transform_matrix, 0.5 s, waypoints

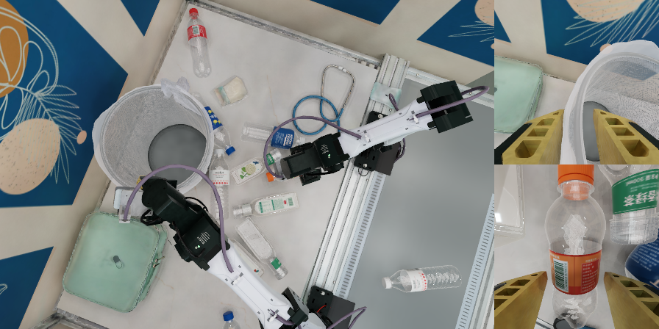R 205 -132 51, 12 9 -99, 63 -78 0, 66. L 569 92 279, 83 -1 -56, 15 -96 24, 34. Camera 325 17 985, 4 -10 -99, -94 -35 0
right matrix: 0.771 0.627 0.116 0.205 0.620 -0.779 0.090 -0.132 0.147 0.002 -0.989 0.051; gripper: 0.066
left matrix: 0.541 0.152 0.827 0.569 0.282 -0.959 -0.008 0.092 0.792 0.238 -0.562 0.279; gripper: 0.034

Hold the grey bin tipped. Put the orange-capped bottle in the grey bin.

right matrix: 0.768 0.628 0.127 0.207 0.620 -0.778 0.102 -0.130 0.163 0.001 -0.987 0.029; gripper: 0.065
left matrix: 0.546 0.126 0.829 0.583 0.270 -0.962 -0.031 0.094 0.794 0.240 -0.559 0.272; gripper: 0.028
